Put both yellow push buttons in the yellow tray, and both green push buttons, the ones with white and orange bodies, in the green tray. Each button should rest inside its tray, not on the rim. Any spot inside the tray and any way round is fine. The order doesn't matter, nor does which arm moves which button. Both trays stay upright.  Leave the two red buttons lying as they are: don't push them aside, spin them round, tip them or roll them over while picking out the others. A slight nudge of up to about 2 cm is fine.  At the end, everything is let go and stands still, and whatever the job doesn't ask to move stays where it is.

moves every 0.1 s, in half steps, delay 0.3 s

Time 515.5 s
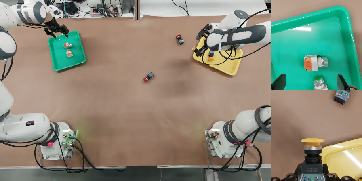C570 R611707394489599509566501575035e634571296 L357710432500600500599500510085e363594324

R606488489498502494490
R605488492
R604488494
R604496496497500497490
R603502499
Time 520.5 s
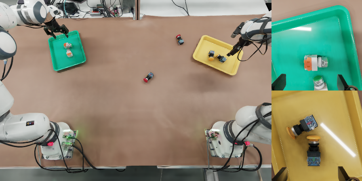C570 R665707397493600506566500575084e647573298 L357710432500600500600500510085e363594324

R501504502
R501504504
R501504504
R501502504
R501502504
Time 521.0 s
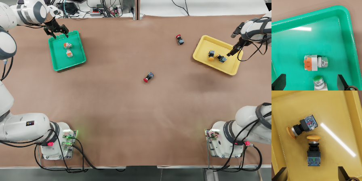C570 R665707396493600506566500575084e647573298 L357710432500600500600500510085e363594324

R501502504
R501502504
R501500504
R501500504
R502498506
R502498506
R502498506
R501500504
done
